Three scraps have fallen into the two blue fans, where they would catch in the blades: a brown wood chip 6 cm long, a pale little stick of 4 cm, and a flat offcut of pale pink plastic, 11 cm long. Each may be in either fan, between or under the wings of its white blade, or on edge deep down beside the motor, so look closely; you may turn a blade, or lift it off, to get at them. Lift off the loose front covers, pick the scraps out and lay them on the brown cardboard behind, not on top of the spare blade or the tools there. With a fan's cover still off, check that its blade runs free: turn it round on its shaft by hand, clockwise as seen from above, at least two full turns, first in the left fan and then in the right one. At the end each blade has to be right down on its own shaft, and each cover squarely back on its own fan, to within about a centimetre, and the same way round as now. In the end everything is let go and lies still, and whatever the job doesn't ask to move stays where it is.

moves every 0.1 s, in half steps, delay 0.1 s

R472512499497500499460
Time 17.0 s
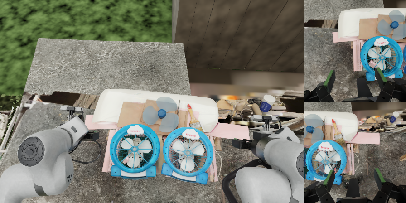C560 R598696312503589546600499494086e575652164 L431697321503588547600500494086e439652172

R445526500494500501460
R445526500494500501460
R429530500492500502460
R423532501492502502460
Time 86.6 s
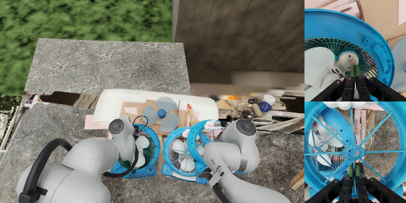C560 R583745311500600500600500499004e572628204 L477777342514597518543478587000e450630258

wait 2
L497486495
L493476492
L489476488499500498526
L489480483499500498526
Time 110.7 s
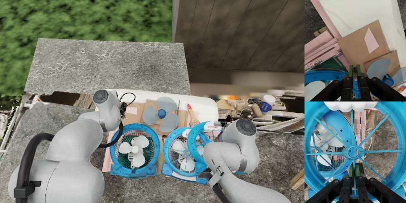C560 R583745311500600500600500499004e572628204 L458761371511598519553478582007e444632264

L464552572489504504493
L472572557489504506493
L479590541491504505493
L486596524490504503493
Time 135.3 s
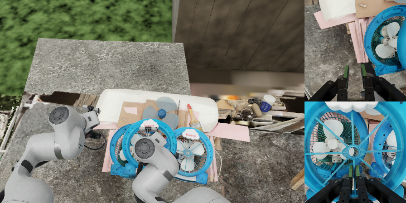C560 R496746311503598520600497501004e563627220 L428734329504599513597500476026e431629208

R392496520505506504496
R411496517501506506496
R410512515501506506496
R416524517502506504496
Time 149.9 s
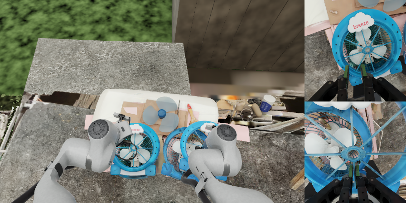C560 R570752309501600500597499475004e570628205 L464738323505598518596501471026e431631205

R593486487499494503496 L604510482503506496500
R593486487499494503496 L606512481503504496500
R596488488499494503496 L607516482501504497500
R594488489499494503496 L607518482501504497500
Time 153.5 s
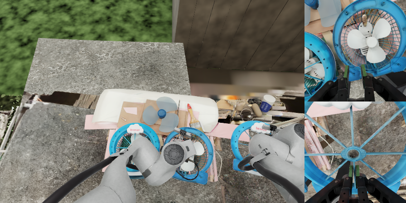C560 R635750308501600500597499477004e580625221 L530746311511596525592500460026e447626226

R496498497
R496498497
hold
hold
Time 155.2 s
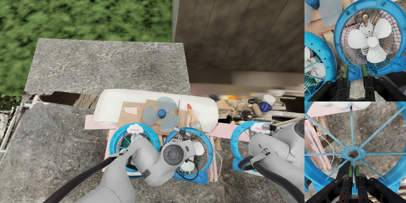C560 R635750308500600499597500477004e580625221 L529746311510596526593501463037e448626228

L559536557492488493500
L571544566489484492500
L580550575488482491500
L587554580488480491500
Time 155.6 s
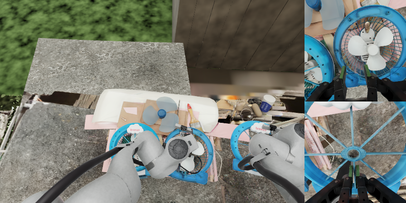C560 R635750308500600499597500477004e580625221 L533748317509596525595499468040e451626236

L586556578485480490500
L581554572486482492500
L570548564489484492500
L556542556490486494500
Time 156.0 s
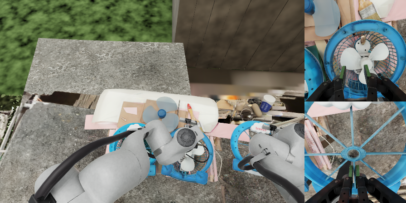C560 R635750308500600499597500477004e580625221 L544754327511597522597494478040e457630253

L544536547491490496500
L536532540492492498500
L529528532493492499500
L524526528494494501500
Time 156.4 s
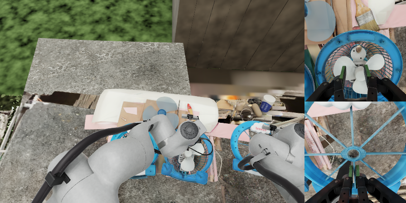C560 R635750308500600499597500477004e580625221 L548757332513597520598491482040e460633260

L523524526494494501500
L522524524496494500500
L521524525496494502500
L516524521496496502500
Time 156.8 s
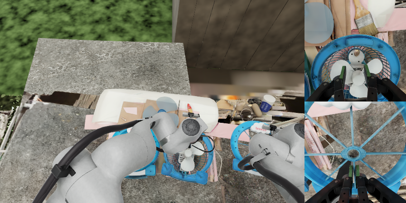C560 R635750308500600499597500477004e580625221 L551758335513597519598490485040e461635264

L513522516496496502500
L509520513
L507518512
L506516511
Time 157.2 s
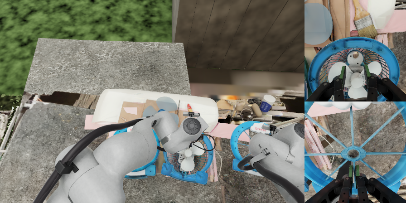C560 R635750308500600499597500477004e580625221 L552759335513597519598489486040e462636265

L506516511
L507514508
L506510506
L504506503
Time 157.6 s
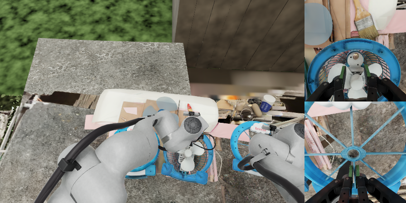C560 R635750308500600499597500477004e580625221 L552761336512598518599490487040e463637267

hold
hold
L497496499
L497496499
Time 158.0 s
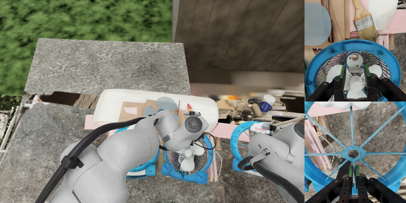C560 R635750308500600499597500477004e580625221 L553761337512598518599490487040e463637268

L497496499
L496496497
L496498497
L496496497
L496498497
L496498497
L496498497
L496498497
L496498497
L496498497
L496500497
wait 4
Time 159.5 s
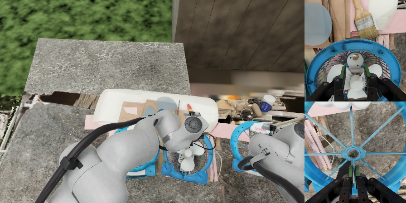C560 R635750308500600499597500477004e580625221 L552761336512598518599491487040e463637268

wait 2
L506520506499502503500
L508538510
L511546512
L516554512
L523552513498500501500
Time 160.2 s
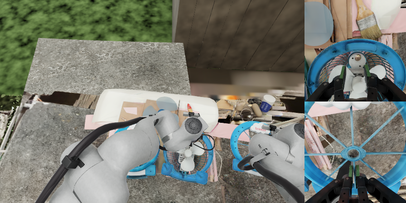C560 R635750308500600499597500477004e580625221 L551764337509598518599493486040e464638268

L528546517
L530542518
L528538517
L528534517
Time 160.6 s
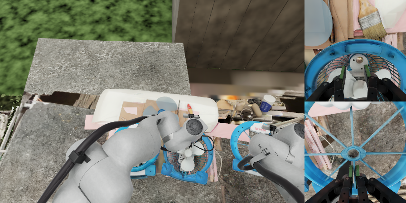C560 R635750308500600499597500477004e580625221 L551769337507598518599495487040e466640271

L527528515499502494500
L527528515501502493500
L527528515501502493500
L527528515502502495500
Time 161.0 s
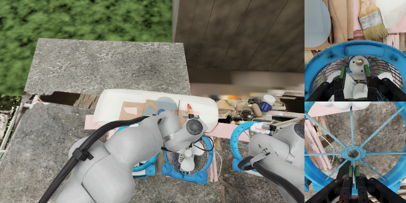C560 R635750308500600499597500477004e580625221 L551771338507598518599495487040e467641273

L526524513
L526520513
L525516512499500494500
L525516512499500494500
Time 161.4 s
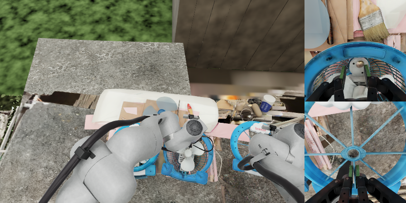C560 R635750308500600499597500477004e580625221 L552773338507598518599495486040e468642274

L525514512499500494500
L521514509
L515512506
L508506502
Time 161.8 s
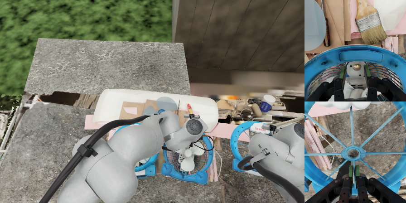C560 R635750308500600500597500477004e580625221 L554775339509598517599493486040e468644275

hold
hold
L497494499
L497496499
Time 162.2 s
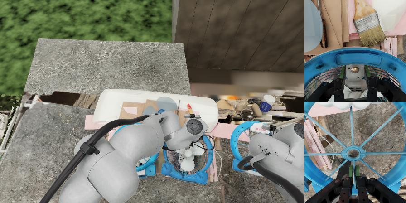C560 R635750308500600500597500477004e580625221 L555775340510598517599492486040e469645276

L495496498
L495496498
L495496498
L495496498
L495496498
L496496497
L496496497
L496498497
L496498497
L496498497
L496498497
L496500497
L496502497
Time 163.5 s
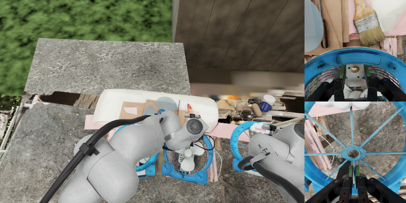C560 R635750308500600500597500477004e580625221 L555775340510598518599492486040e469644276

hold
hold
hold
hold
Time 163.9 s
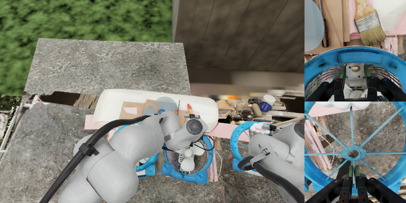C560 R635750308500600500597500477004e580625221 L554775339510598518599493486040e469644276

hold
L503500501500500500460
L503500501500500500460
L503500501500500500463
L501500502500500500472
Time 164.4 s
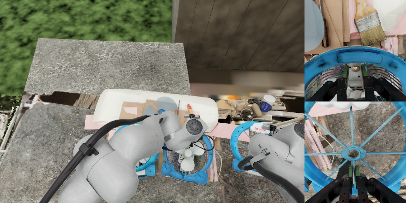C560 R635750308500600500597500477004e580625221 L554775339510598518599493486023e469644276

L501500502500500500481
L501500502500500500481
L501500502500500500481
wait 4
L501490502
L501480502
L501466502
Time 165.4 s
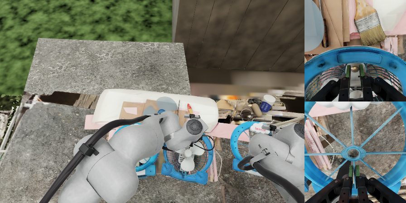C560 R635750308500600500597500477004e580625221 L554774339510598518599493486018e469644275

L499458498
L498446496
L498440492
L498426492
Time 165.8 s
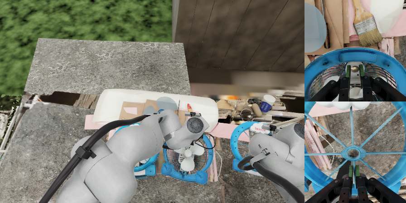C560 R635750308500600500597500477004e580625221 L555768340510598519599492486018e467641272

L495416491
L493408492
L492406493
L492432493
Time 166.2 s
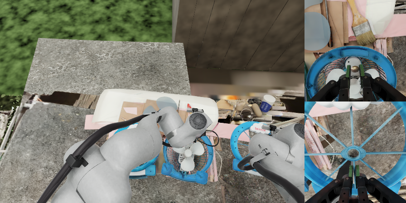C560 R635750308500600500597500477004e580625221 L556755341510598519599492486018e465638267

L492462490
L494488489
L495502491
L495506491
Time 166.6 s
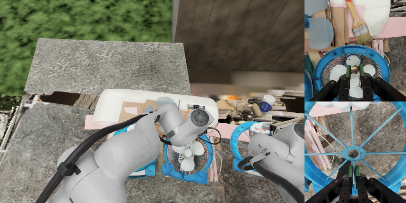C560 R635750308500600499597500477004e580625221 L555750340510597520599493486018e463635264

L495506491
L497506495
L498504496
L501504497
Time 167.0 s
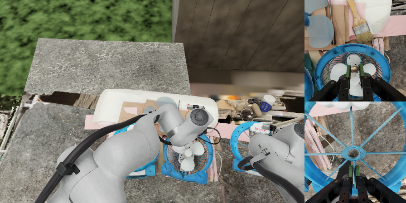C560 R635750308500600499597499477004e580625221 L554750340510598518599493486018e462635264

L502504499
L502504499
hold
hold
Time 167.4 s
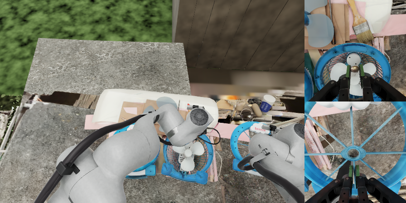C560 R635750308500600499597499477004e580625221 L554750339510598517599493486018e462635264

hold
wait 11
L475502513499500498490
L448504526495500496490
L446504525495500496490
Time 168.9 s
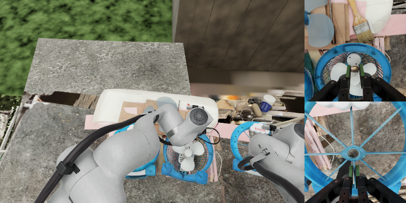C560 R635750308500600499597499477004e580625221 L553751340510598517599493486018e462635265

L429506528493500495490
L422506525493502495490
L413504525493502495490
L431500515
